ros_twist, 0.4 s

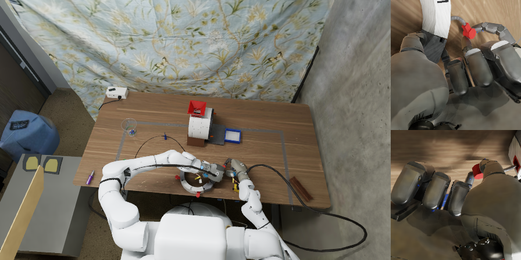R 467 -147 35, 16 49 -86, -92 38 4, 16, tips -32 -159 231, -31 -185 232, -9 -152 134, 12 -153 130, 32 -157 124. L 414 -82 38, 50 1 -87, -2 -100 -3, 26, tips -54 150 227, -53 189 228, -23 155 127, -2 156 126, 18 164 119. Camera -106 5 1329, 54 2 -84, 6 -100 1

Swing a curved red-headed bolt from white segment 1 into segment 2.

right_twist: {linear: {x: -0.007, y: 0.005, z: 0.000}, angular: {x: 0.00, y: 0.00, z: 0.00}}
right_gripper: {position: 0.000}
right_thumb: {thumb_x: 0.000, thumb_y: 0.000, thumb_z: 0.000}
right_index: {index_x: 0.000, index_y: 0.000, index_z: 0.000}
right_middle: {middle_x: 0.000, middle_y: 0.000, middle_z: 0.000}
right_ring: {ring_x: 0.000, ring_y: 0.000, ring_z: 0.000}
right_little: {little_x: 0.000, little_y: 0.000, little_z: 0.000}
left_twist: {linear: {x: 0.001, y: 0.001, z: 0.000}, angular: {x: 0.00, y: 0.00, z: 0.03}}
left_gripper: {position: 0.000}
left_thumb: {thumb_x: 0.000, thumb_y: 0.000, thumb_z: 0.000}
left_index: {index_x: 0.000, index_y: 0.000, index_z: 0.000}
left_middle: {middle_x: 0.000, middle_y: 0.000, middle_z: 0.000}
left_ring: {ring_x: 0.000, ring_y: 0.000, ring_z: 0.000}
left_little: {little_x: 0.000, little_y: 0.000, little_z: 0.000}
